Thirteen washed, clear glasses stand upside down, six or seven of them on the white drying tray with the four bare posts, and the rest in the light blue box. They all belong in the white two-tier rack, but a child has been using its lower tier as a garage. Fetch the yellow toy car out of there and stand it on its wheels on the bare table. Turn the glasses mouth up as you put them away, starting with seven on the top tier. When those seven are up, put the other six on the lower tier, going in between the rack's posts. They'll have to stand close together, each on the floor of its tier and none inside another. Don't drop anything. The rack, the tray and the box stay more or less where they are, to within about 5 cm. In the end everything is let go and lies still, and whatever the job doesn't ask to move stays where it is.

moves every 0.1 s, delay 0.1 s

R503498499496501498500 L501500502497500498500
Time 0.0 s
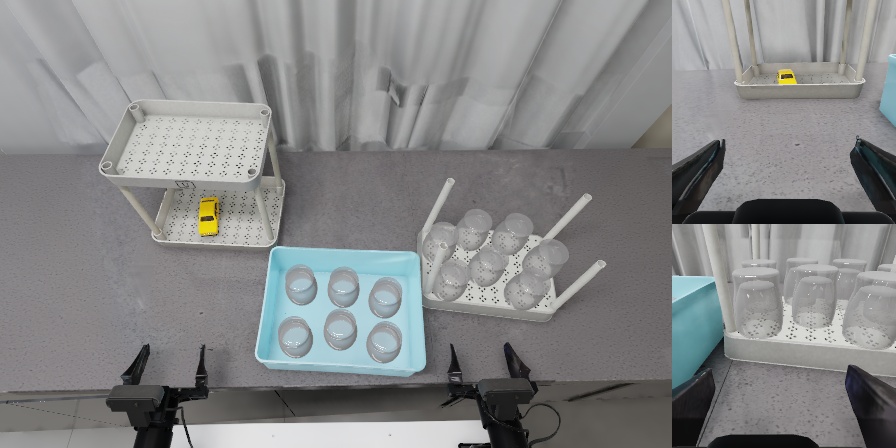C559 R568697301498521598600497502100 L422696300498515599600504501100

R507495498491503496500 L502501503493501497500
R509480497483504497500 L503500510485500493500
R510459497480505499500 L504494516479499490500
R494439497478502508500 L505486528476498489500
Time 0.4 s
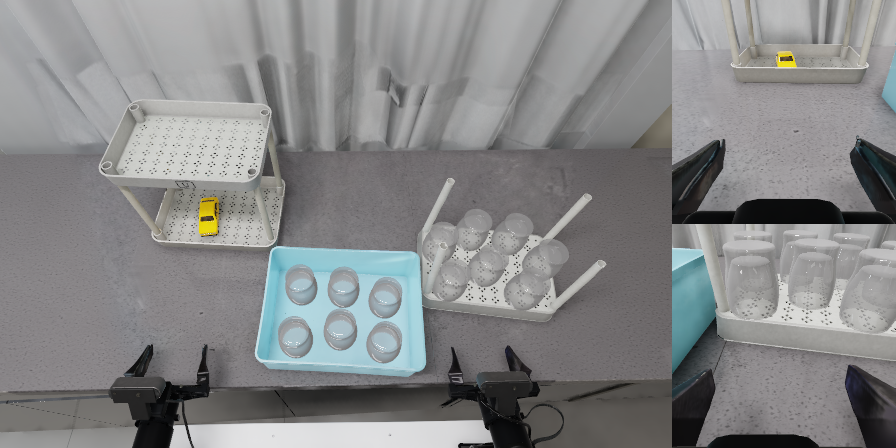C559 R570697300502539592600494500100 L422699301499532595600500501100

R478433497477498517500 L506484536474496490500
R453438497476485515500 L505483548477495494468
R461459497484486510500 L503486538486496498468
R451465496484479506500 L501485545488495502482
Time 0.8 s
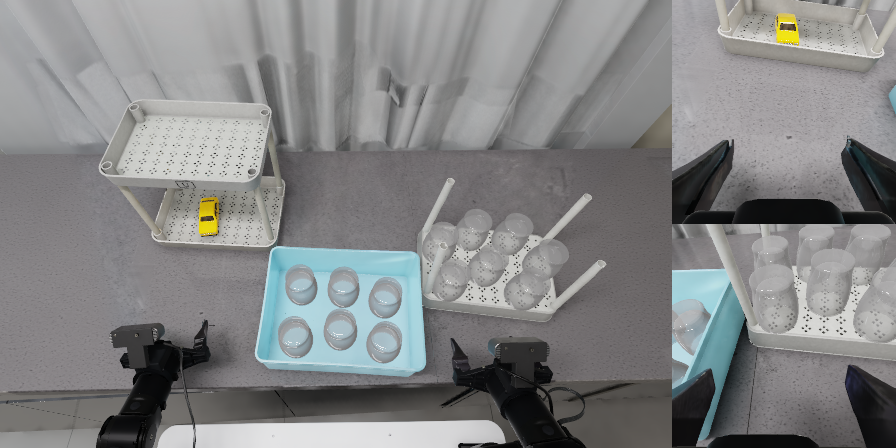C559 R559679298486561578599509511100 L423696313499556583599492507070

R440469495485469498486 L501483560492494505500
R426467494486457492486 L502479578495493507500
R429472494492456488493 L503476582502495507500
R438476494497459487500 L503476579507496506500
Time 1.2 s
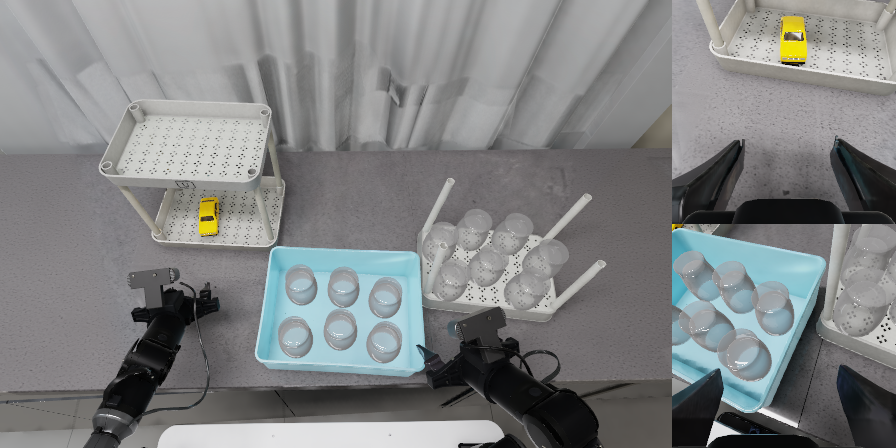C559 R539672297464575556587506548087 L424694336491565576599499513068

R454481494500469491500 L501477558508497504500
R468483495501479494500 L500478541508497502500
R484486496501489498500 L497479520506498502500
R494487496501495500500 L496479509505498501500
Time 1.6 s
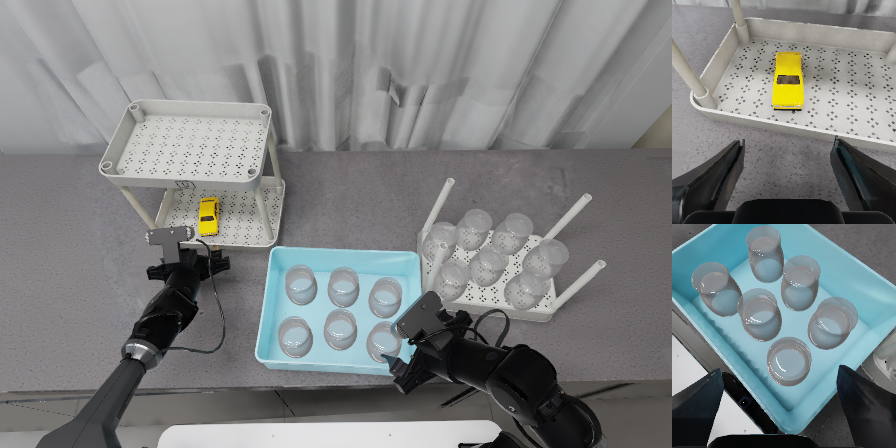C559 R525671296457580543570499571087 L425694352488562578599501515068

R500488496 L496479503505498502500
R500488496 L495478501505498502500
R500487496 L495479501505498502500
R500487496 L495479500504499502500
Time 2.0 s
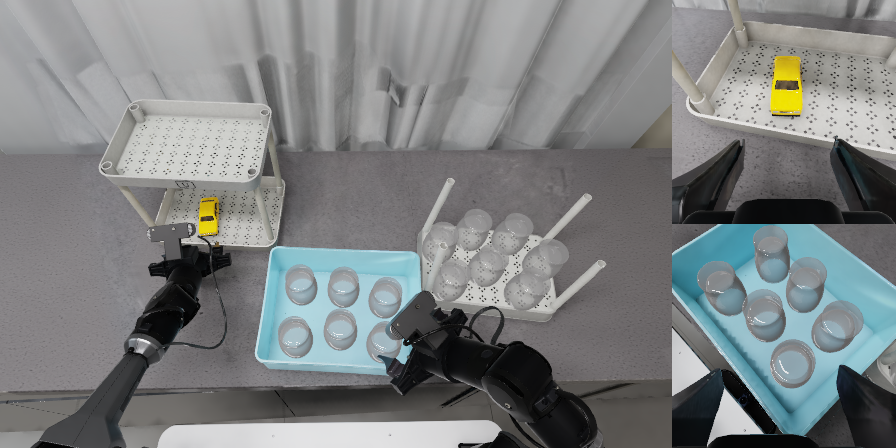C559 R525670296457580543570499572087 L425693352488561578599501515068

R501490497 L495481500504498501500
R501494497 L495486498502498501500
R500497498 L496493498
R500497499 L498497498
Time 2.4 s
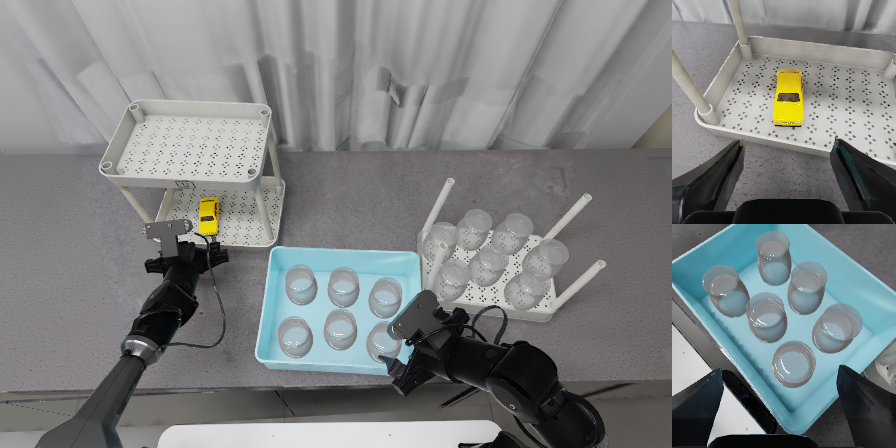C559 R525668295457579543569499572087 L424689353486558580599501516068

R501498499
R500498499
hold
hold
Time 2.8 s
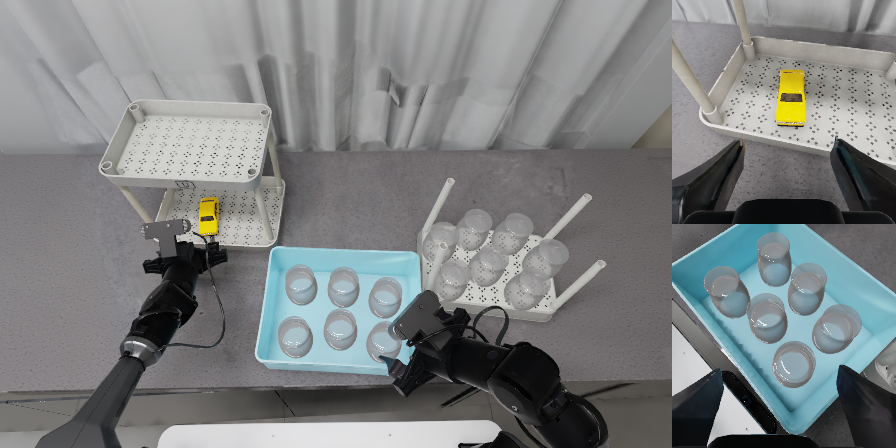C559 R525668295456579543569499573087 L424689352486559580599501516068

hold
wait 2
R496502502498501500500 L499504509499501499500
R491504504496501500500 L499509518497501499500
R481509511491504498500 L498517536495502498500
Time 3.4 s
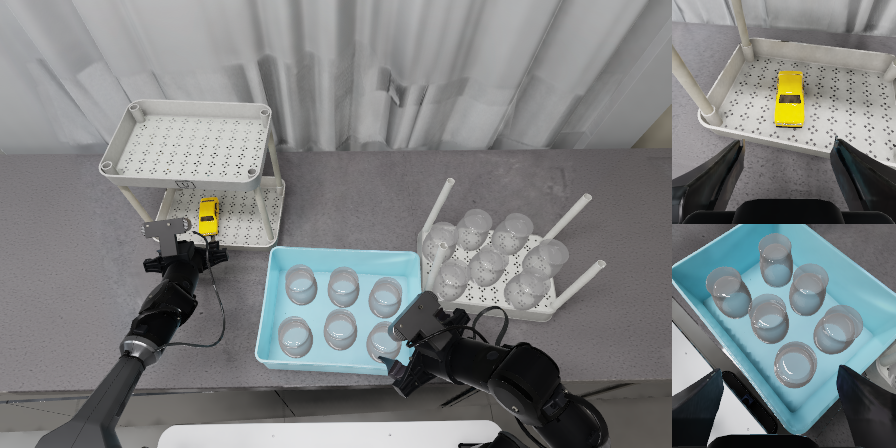C559 R523667295456579542569501572087 L424689356487560579599501516068

R472515517488506496500 L496523551495503497500
R462520523487508494500 L495519553496503497500
R457525528488508491500 L495512550498503498500
R460522526493505491500 L496508546
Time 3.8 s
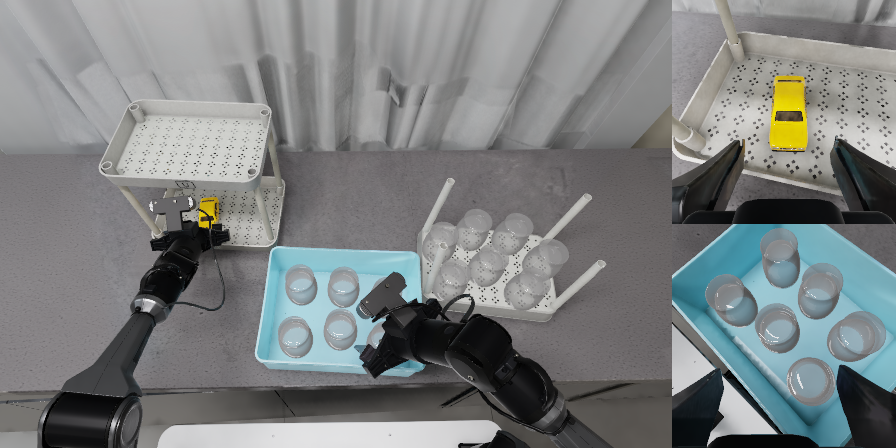C559 R512673301462586533574506567087 L422696370489566575599500514068

R465519523497503491500 L496508543
R477513515500501493500 L496512532503500498500
R486508510501500494500 L497514524504500498500
R496503505502500496500 L498510516504500498500
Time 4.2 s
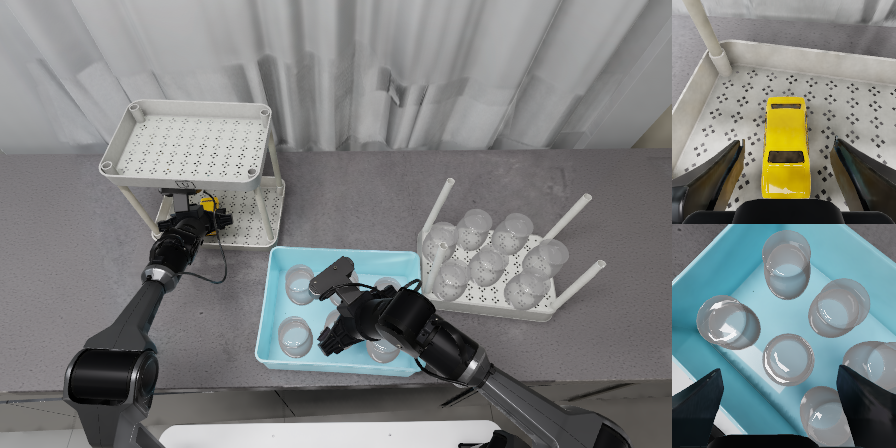C559 R500679307470590531575502566087 L421703380490568573599501513068

R502499502 L499503513505500498500
R505497501 L499494510506501498467
R505496500 L500489508506501498467
R506497500 L500488507506500498481
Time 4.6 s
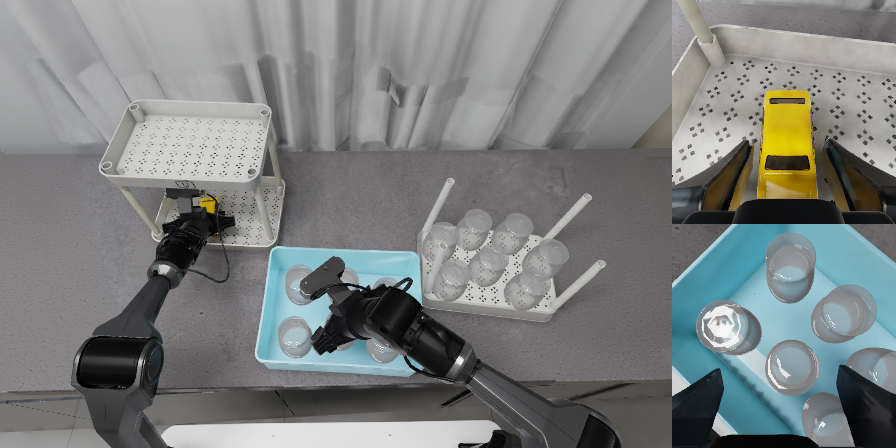C559 R499679308471590531575501567087 L421707382490568573599501512044

R506497500 L500488506506500498492
R506497500 L500488506506500498492
R504498499 L501488506505501498492
R503497499 L501490504504501498490
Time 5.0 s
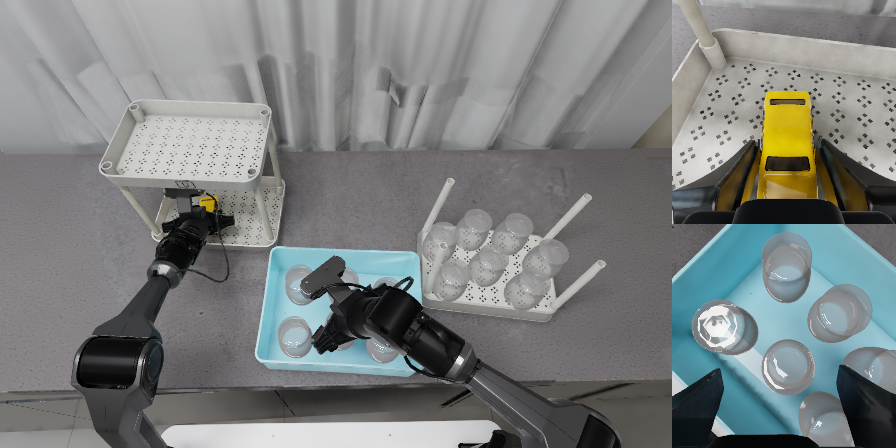C559 R500679308472591532575499566087 L421706383490566574599500512044

R502498499 L500492503503500499490
L501486502503500499490
L501479500
L505470502509503497490
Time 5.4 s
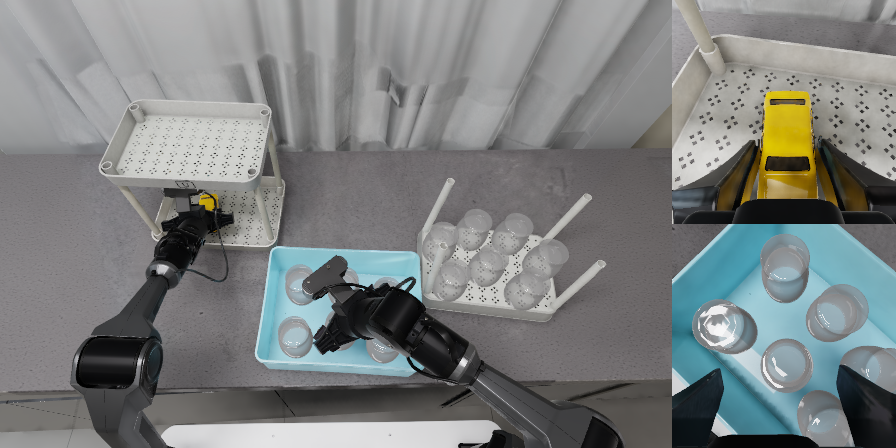C559 R501678308472590533575499566087 L421705383491565575599499512044

L508463502515505494490
L509465499523506492490
L509470495528506491490
L506474489528504491490
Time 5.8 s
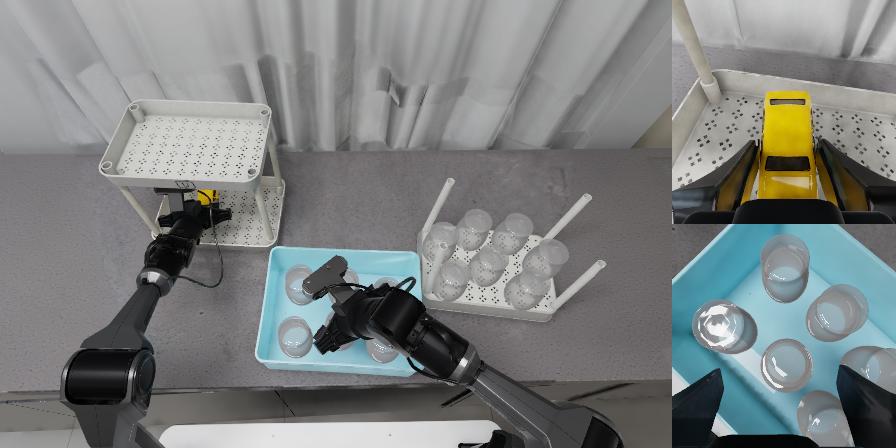C559 R501679308472590533575499566087 L423696383500549587599491505044

L502474485527503491490
L499472481525501493490
L496471478523500495490
L494474475519499499490
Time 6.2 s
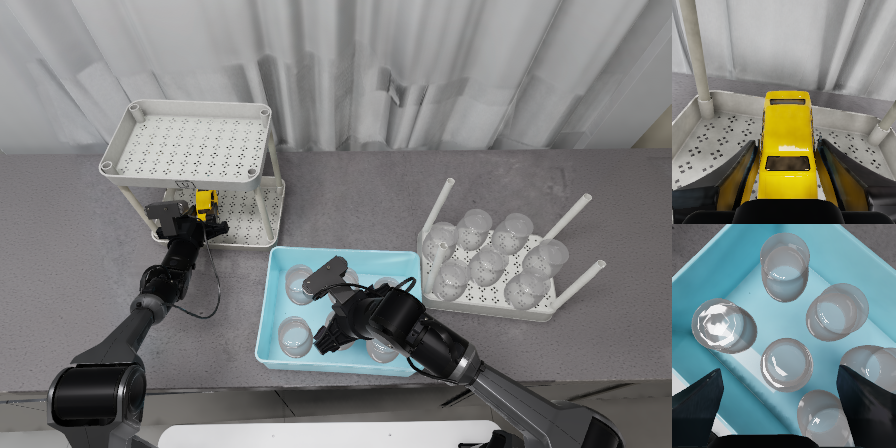C559 R501679308472590532575499566087 L424691377506527596599483499044

L491477472515498501490
L483483458509496504490
L477488445503493506490
L468506431490489506490
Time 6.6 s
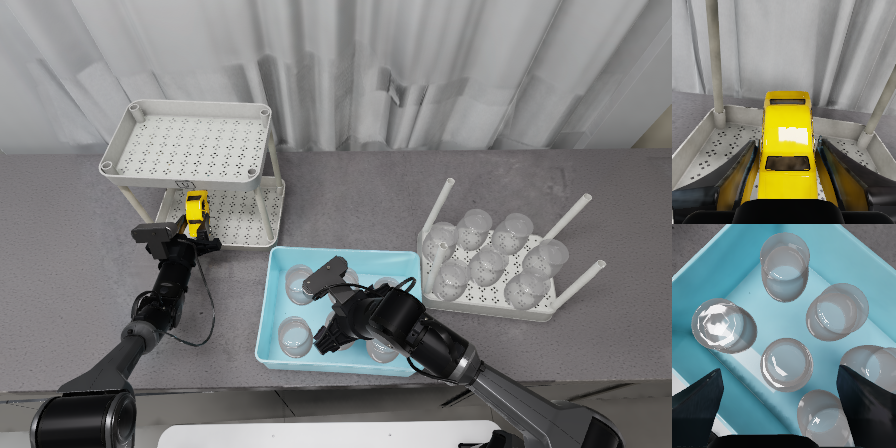C559 R501679308472590532575499566087 L421685363503518598599488499044

L462523423477486505490
L459538419468483502490
L459545417463482499490
L464542422465482497490
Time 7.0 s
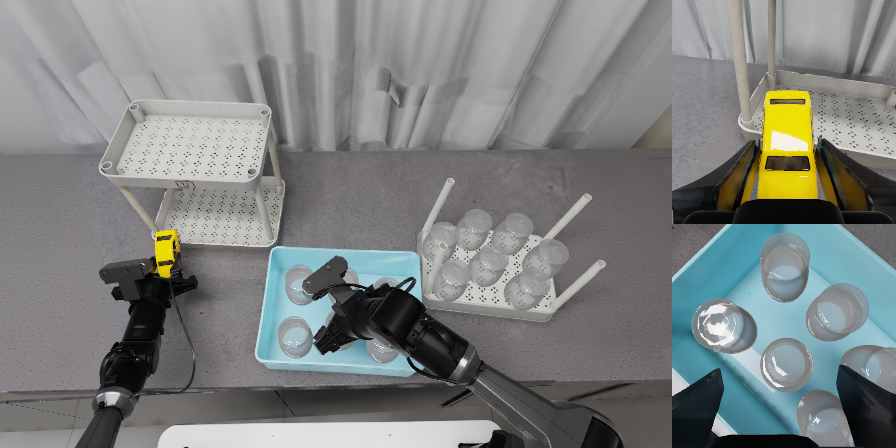C559 R501679308472590532575499566087 L408689336485542590598496519044

L468539427467482496490
L478532447474486496490
L485524464481490496490
L491515484489495497490
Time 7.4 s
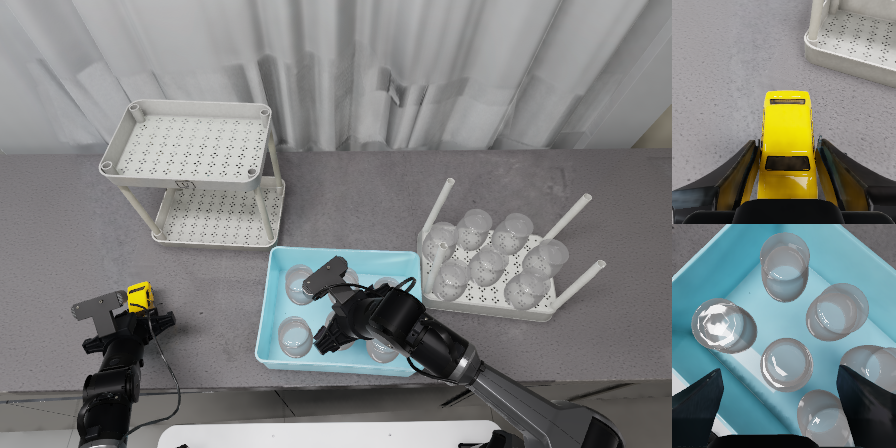C559 R501679308472590532575499566087 L399696315472565571593500537044

L496512495493498498490
L500511500495500498490
L501511501495500498490
L501511501495500498490
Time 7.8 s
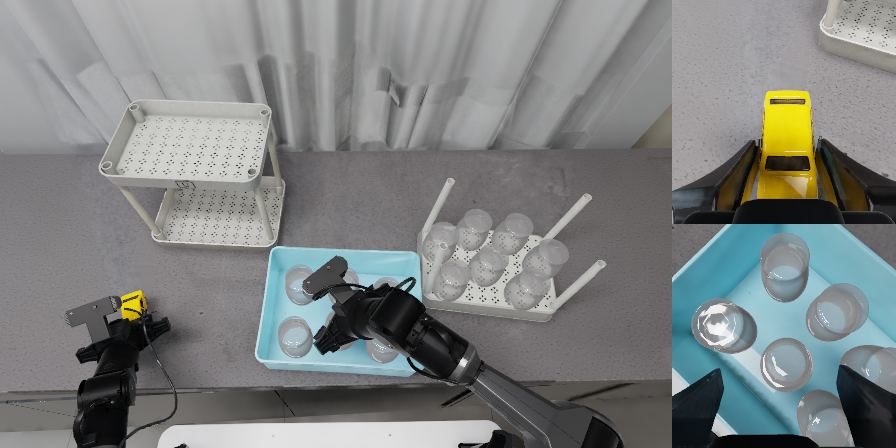C559 R501679308472590532575499566087 L398696314471565570593501538044

L501512502495500498490
L501511502495500498490
L501509502496500499490
L501506501
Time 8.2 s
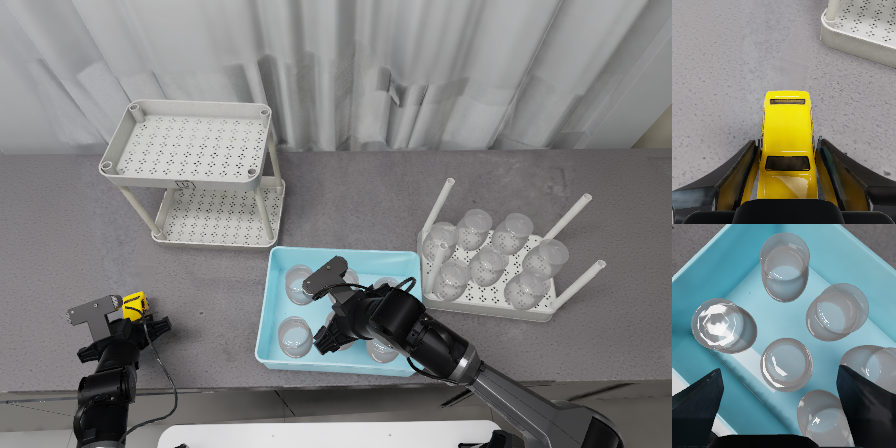C559 R501679308472590532575499566087 L399698314472568567592501538044

L500502500
hold
hold
hold
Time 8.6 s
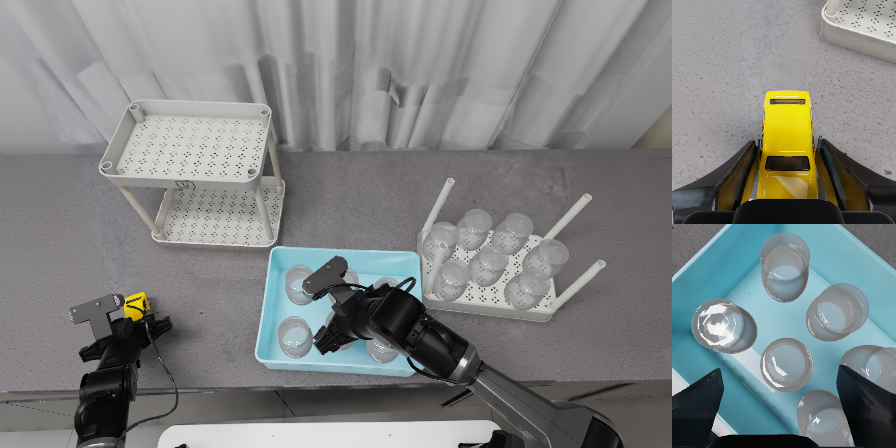C559 R501679308472590532575499566087 L399699314472569567592501538044

R499508501498504500500 L500507501501500500490
R498516501496508499500 L500512503
R497528502494512497500 L500522503
R496537504494514496500 L501529502
R495540506495511497500 L502530500
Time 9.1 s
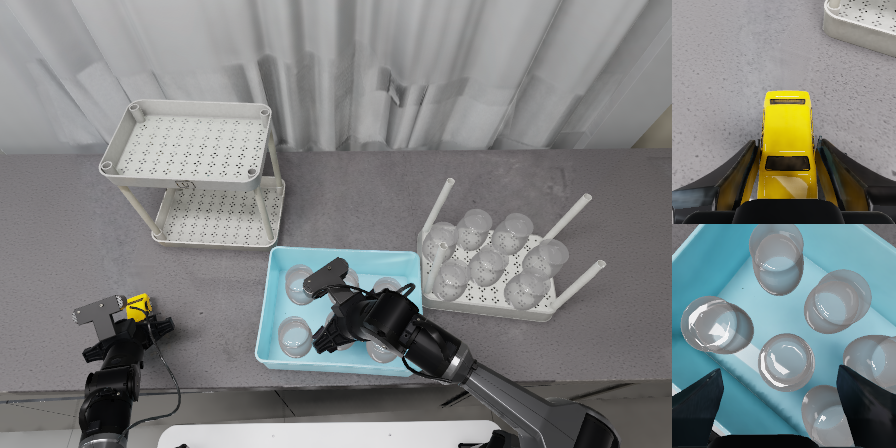C559 R501685308478593530582500558087 L398704314471569567592501539044

R496538507497508498500 L502528499501501499490
R497531507499504499500 L503521498
R498526506 L503519496499501499490
R499519505 L504518494497500498490
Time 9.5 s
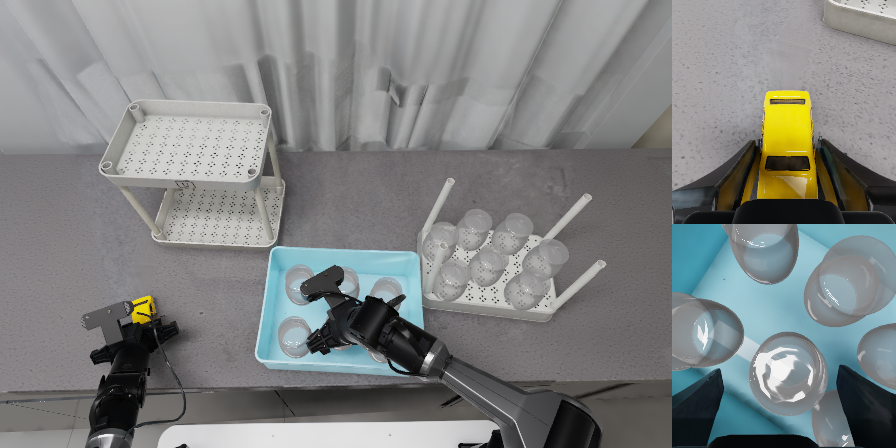C559 R500697309482594529585500553087 L398707316471565570593502537044

R500514505500501499500 L504517493497499497490
R501509504 L504517491496499497525
R502505504 L504517491496499497525
R502504503 L504515492496500497515
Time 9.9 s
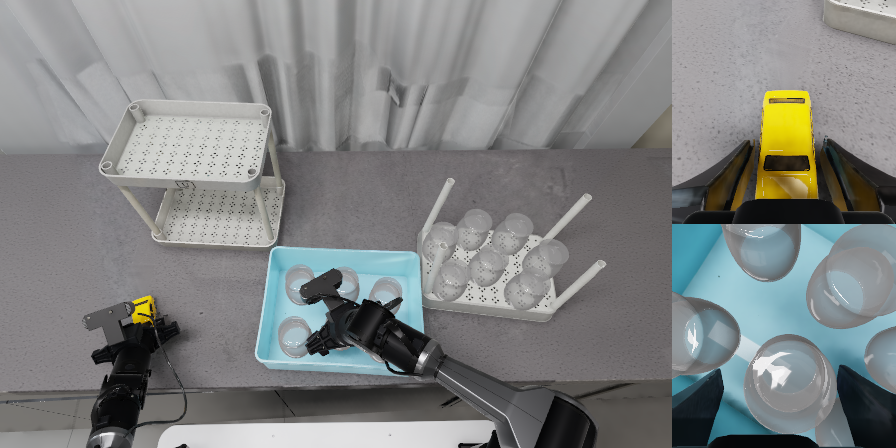C559 R499699309482594529585500553087 L398710315472567569593501537066

R502503503 L502509494498500498500
R502503503 L502506496
R502503503 L500503498
R502503503 L499502498
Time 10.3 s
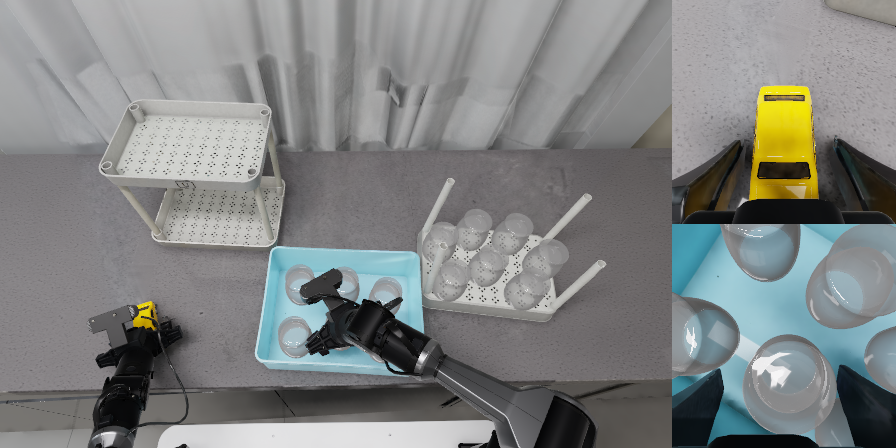C559 R499699309482594529585500553087 L399712314473568568593500537067

R501502502500501500465 L500498495498499500500
R501501501500501500465 L502494491496499500500
R500500500500500500480 L503483487496499500500
R500500499499500500491 L505472486
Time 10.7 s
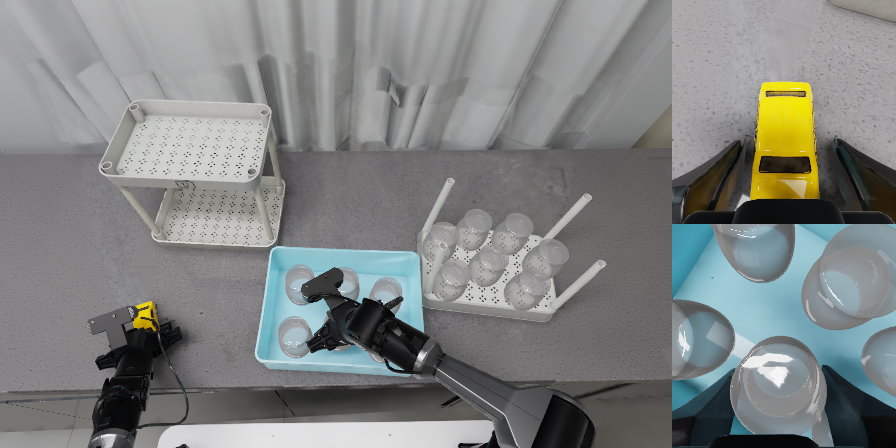C559 R500700310483594530586499552061 L400711312472571565592501538067

R500491499500500500491 L509455492503500497500
R500482500501499501491 L513443497507500494500
R500467500501500502490 L522430504513498485500
R499453502502501505490 L529422509516495477500
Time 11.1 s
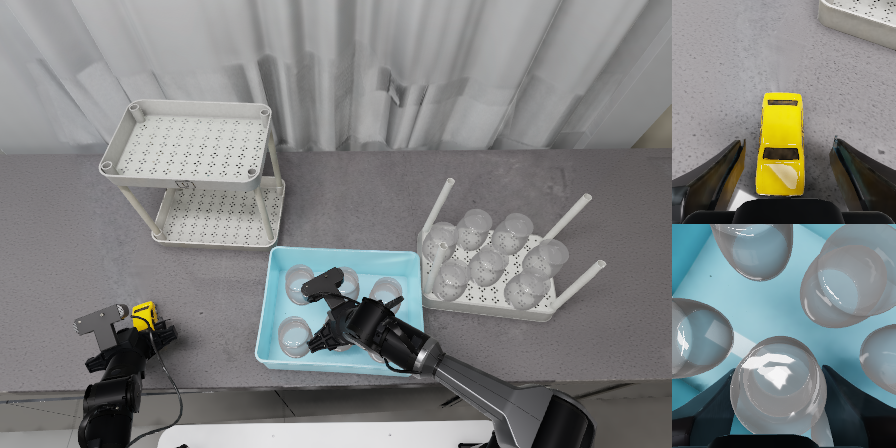C559 R500698310484594529586499551061 L403696310476569568592493539067

R496434506504505514490 L537418516518494468500
R493421508506510523490 L541417520518494461500
R485401521512517539490 L547418524516496457500
R477386533517523552490 L551419526514498454500
